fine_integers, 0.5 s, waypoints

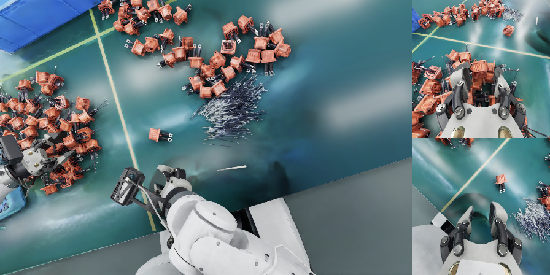R 235 -32 121, 49 46 -74, 68 -74 -1, 35. L 420 240 69, 25 -91 -34, -97 -26 -1, 49. Camera 209 -269 713, 14 17 -98, -32 -93 -21
23532,-3185,12147,-25162,-9772,-9766,3464,41997,23958,6934,16856,-12945,11850,4892

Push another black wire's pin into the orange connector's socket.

23530,-3160,12161,-25165,-9777,-9772,3565,41958,24294,7401,16850,-12963,11858,5334
